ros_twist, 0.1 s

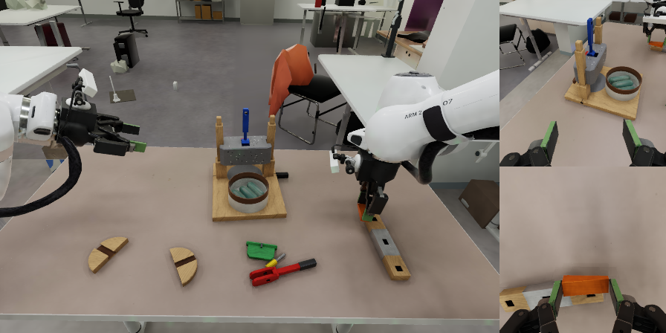R 414 -317 53, -8 2 -100, 98 -17 -8, 58. L 472 239 220, 42 -80 -44, -89 -46 0, 81. Camera -78 -1 563, 79 -2 -61, -1 -100 3

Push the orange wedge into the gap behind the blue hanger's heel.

right_twist: {linear: {x: 0.010, y: 0.040, z: 0.005}, angular: {x: 0.02, y: 0.00, z: -0.80}}
right_gripper: {position: 0.017}
left_twist: {linear: {x: 0.000, y: 0.000, z: 0.000}, angular: {x: 0.00, y: 0.00, z: 0.00}}
left_gripper: {position: 0.082}
